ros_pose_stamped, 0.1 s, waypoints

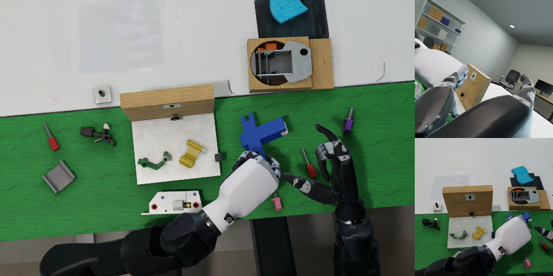R 397 -147 203, 38 89 26, 77 -46 44, 92, tips 6 75 176, 8 181 182, -6 94 121, -25 98 124, -43 98 120. L 402 -84 92, 60 -14 -79, 26 -90 35, 25, tips 4 115 163, 5 165 168, 14 113 108, 34 116 106, 51 119 104. Camera 306 23 1218, 13 -1 -99, -5 -100 0
right_pose: {position: {x: 0.3975, y: -0.1465, z: 0.2028}, orientation: {x: -0.414, y: -0.444, z: -0.749, w: 0.267}}
right_gripper: {position: 0.0920}
right_thumb: {thumb_x: 0.0063, thumb_y: 0.0745, thumb_z: 0.1764}
right_index: {index_x: 0.0076, index_y: 0.1810, index_z: 0.1816}
right_middle: {middle_x: -0.0064, middle_y: 0.0943, middle_z: 0.1206}
right_ring: {ring_x: -0.0246, ring_y: 0.0977, ring_z: 0.1238}
right_little: {little_x: -0.0429, little_y: 0.0984, little_z: 0.1199}
left_pose: {position: {x: 0.4020, y: -0.0845, z: 0.0917}, orientation: {x: 0.928, y: 0.182, z: 0.298, w: 0.133}}
left_gripper: {position: 0.0248}
left_thumb: {thumb_x: 0.0043, thumb_y: 0.1149, thumb_z: 0.1633}
left_index: {index_x: 0.0052, index_y: 0.1649, index_z: 0.1677}
left_middle: {middle_x: 0.0139, middle_y: 0.1127, middle_z: 0.1083}
left_ring: {ring_x: 0.0345, ring_y: 0.1157, ring_z: 0.1062}
left_little: {little_x: 0.0512, little_y: 0.1194, little_z: 0.1043}

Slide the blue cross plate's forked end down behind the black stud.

left_pose: {position: {x: 0.4023, y: -0.0666, z: 0.1126}, orientation: {x: 0.920, y: 0.217, z: 0.260, w: 0.197}}
left_gripper: {position: 0.0000}
left_index: {index_x: 0.0052, index_y: 0.1648, index_z: 0.1677}
